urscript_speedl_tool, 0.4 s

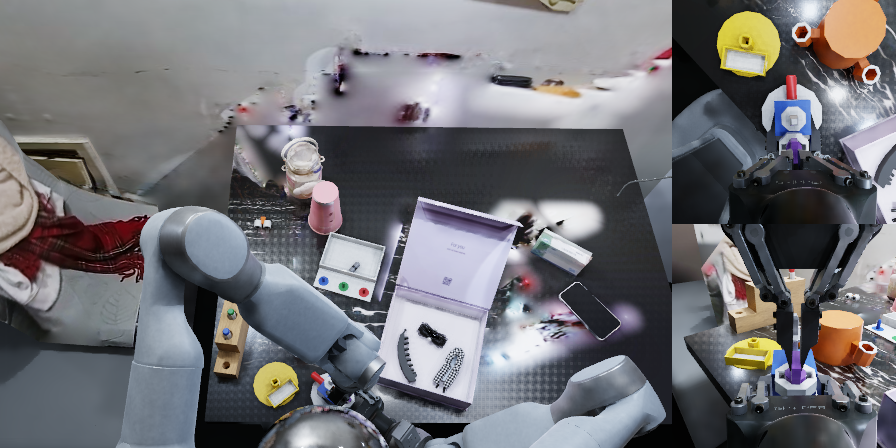R 10 1305 309, -70 39 60, 65 0 76, 48. L 37 1255 286, 0 100 -1, 67 1 74, 7. Camera 1344, 1 87 49, 100 -1 0

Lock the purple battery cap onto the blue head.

speedl(in_tool([0.000, -0.001, 0.001, 0.00, 0.00, 0.00]), a=5) # right
rq_move(244) # right
speedl(in_tool([0.000, -0.001, 0.000, 0.00, 0.00, -0.01]), a=5) # left
rq_move(184) # left
